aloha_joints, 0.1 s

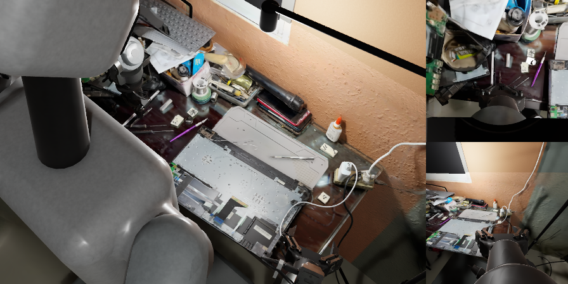R joints 44 -61 -106 138 41 -20 -18, 297 -329 204, 78 23 -58, 28 -96 0, 89. L joints 136 38 -54 -104 -145 19 -32, 334 318 21, 1 0 -100, 11 -99 0, 4. Camera -95 -372 1147, 39 34 -85, 66 -75 0
[2.377, 0.664, -0.941, -1.821, -2.523, 0.338, -0.551, 0.05, 0.763, -1.063, -1.851, 2.404, 0.718, -0.343, -0.310, 1.00]

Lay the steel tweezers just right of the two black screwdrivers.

[2.377, 0.665, -0.941, -1.825, -2.525, 0.338, -0.555, 0.03, 0.763, -1.063, -1.851, 2.404, 0.718, -0.343, -0.310, 1.00]
